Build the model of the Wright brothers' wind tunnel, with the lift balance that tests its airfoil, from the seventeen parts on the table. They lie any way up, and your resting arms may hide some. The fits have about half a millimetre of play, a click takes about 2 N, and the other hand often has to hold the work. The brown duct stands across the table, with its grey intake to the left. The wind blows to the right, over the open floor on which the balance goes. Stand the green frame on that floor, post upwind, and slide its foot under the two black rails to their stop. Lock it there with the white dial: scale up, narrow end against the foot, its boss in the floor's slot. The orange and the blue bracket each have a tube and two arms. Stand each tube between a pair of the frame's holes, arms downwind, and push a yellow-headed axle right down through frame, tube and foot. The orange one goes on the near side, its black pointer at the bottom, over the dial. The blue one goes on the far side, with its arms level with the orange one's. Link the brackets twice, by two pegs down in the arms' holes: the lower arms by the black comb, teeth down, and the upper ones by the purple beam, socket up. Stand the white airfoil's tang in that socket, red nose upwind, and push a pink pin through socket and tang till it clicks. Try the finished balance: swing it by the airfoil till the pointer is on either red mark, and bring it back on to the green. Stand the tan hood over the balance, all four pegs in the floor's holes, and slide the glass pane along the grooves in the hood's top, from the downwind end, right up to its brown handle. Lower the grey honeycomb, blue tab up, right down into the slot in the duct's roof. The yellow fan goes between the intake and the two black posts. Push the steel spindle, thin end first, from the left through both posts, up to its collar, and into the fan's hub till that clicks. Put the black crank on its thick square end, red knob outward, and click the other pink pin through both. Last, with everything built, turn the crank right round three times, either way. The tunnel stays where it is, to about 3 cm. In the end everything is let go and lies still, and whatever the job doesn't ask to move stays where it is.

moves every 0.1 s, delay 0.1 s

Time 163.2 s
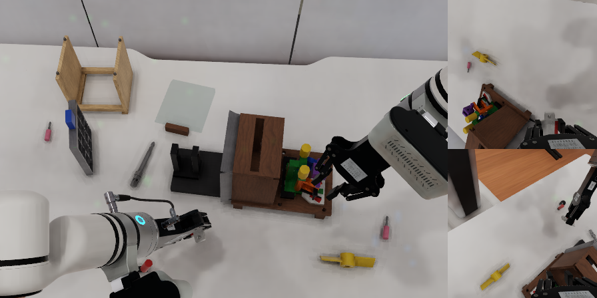C563 R534652314454588490425468558023e600562283 L493672305547581535419555479030e409580265

R490496489505483501500 L516495490511513494490
R489496489505482501500 L518494488511512493490
R489496490505482502500 L517494490512512493490
R489498490504482502500 L516495490512511494490
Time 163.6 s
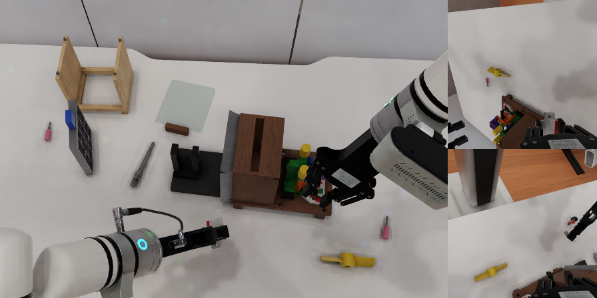C563 R530650310455588485414462534023e597562284 L500669302560570538423563506030e406585256

R489499489504483502500 L516495491513511494490
R488499490505483502500 L517495489513511493490
R489499490505482502500 L517495489513510493490
R489500490504482503500 L517495489513509493490
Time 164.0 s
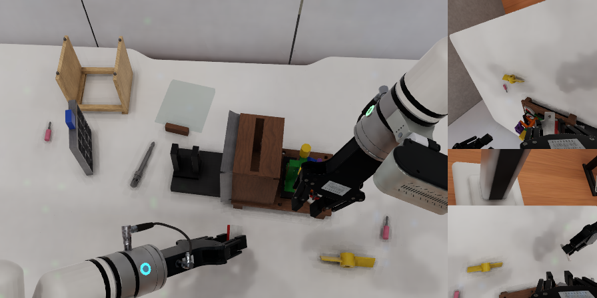C563 R526650305457588480410458507023e594563285 L507666299572556541431565532030e406592246

R489502490504483503500 L517495489513508494490
R494502494502491501500 L511498492507505496490
R494502495502492501500 L510497493507504496490
R493503495503489502500 L511496495510505496490
